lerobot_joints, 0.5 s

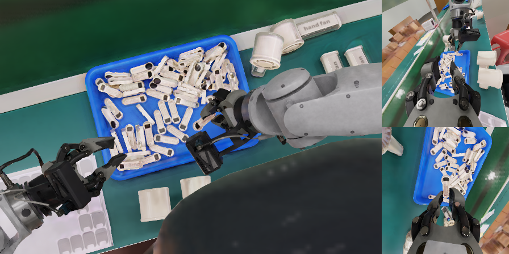R joints -3 -44 -20 -118 -56 -18 40, 341 -45 125, 24 43 -87, 87 31 39, 14. L joints 77 -10 -43 -118 70 -13 33, 304 138 251, 34 -93 -17, -89 -25 -39, 21. Camera 183 42 1022, 16 -4 -99, -26 -96 0
{"right_j1.pos": -3.1, "right_j2.pos": -44.4, "right_j3.pos": -20.5, "right_j4.pos": -118.0, "right_j5.pos": -56.2, "right_j6.pos": -18.2, "right_j7.pos": 40.3, "right_grip.pos": 12, "left_j1.pos": 76.7, "left_j2.pos": -10.4, "left_j3.pos": -42.9, "left_j4.pos": -117.6, "left_j5.pos": 70.3, "left_j6.pos": -12.6, "left_j7.pos": 32.9, "left_grip.pos": 17}

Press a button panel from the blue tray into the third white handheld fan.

{"right_j1.pos": -4.3, "right_j2.pos": -33.1, "right_j3.pos": -21.8, "right_j4.pos": -122.6, "right_j5.pos": -82.0, "right_j6.pos": -19.0, "right_j7.pos": 17.0, "right_grip.pos": 0, "left_j1.pos": 76.0, "left_j2.pos": -18.2, "left_j3.pos": -41.3, "left_j4.pos": -112.9, "left_j5.pos": 91.7, "left_j6.pos": -0.4, "left_j7.pos": 40.2, "left_grip.pos": 18}
